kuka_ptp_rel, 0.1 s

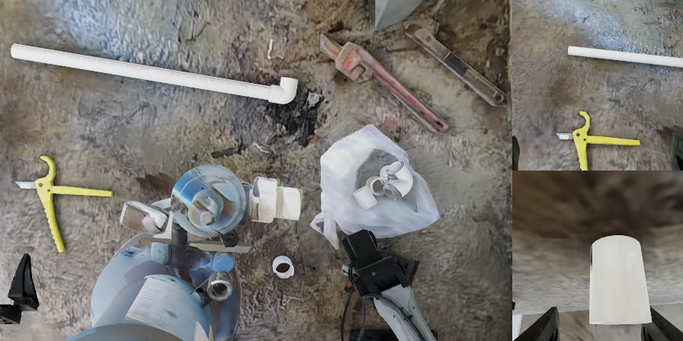R joints 25 96 48 -70 29 -43, 174 -239 49, -16 -60 -78, 96 -27 0, 53. L joints 65 92 95 -60 50 48, 273 511 306, 84 0 -55, 1 -100 2, 98. Camera 497 129 1060, -10 -4 -99, 2 -100 4

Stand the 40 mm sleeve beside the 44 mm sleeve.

R: PTP_REL {A1 0.23, A2 0.07, A3 2.90, A4 -3.09, A5 -0.46, A6 1.79}
R: GRIP(54.3)
